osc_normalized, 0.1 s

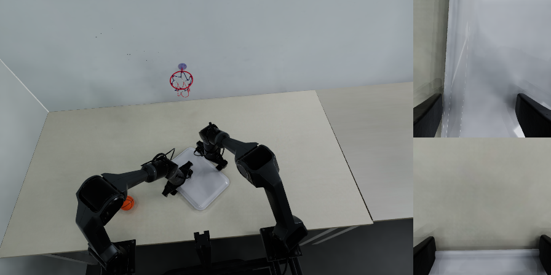R 358 -76 14, 0 -2 -100, -76 -64 1, 99. L 261 58 29, 11 -15 -98, 71 -68 19, 71. Camera -124 -31 976, 54 -3 -84, -8 -100 -2

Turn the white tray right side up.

[-0.001, -0.003, 0.000, 0.000, 0.000, 0.000, -1.00, 0.013, -0.008, 0.027, -0.136, 0.055, -0.052, -0.39]
